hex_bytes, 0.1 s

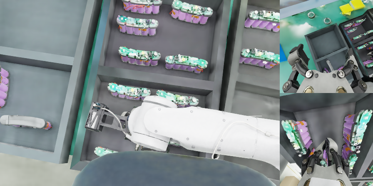R -32 951 81, -26 96 8, 28 0 96, 1. L -372 683 325, 43 60 67, 85 -3 -53, 121. Camera 1049, 0 98 17, 100 0 0

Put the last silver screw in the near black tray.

8037F8782800800800FFF800800800800800800000
